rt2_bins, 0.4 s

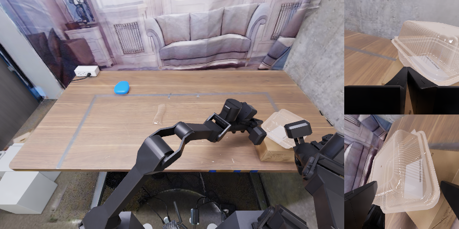R 260 -400 151, 86 -28 -43, -51 -40 -76, 86. L 361 -329 122, 21 -96 -19, -96 -24 13, 0. Camera -64 31 633, 68 0 -73, -1 -100 -1

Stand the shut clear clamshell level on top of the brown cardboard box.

0 128 129 128 128 128 128 0 128 128 128 128 128 128 255
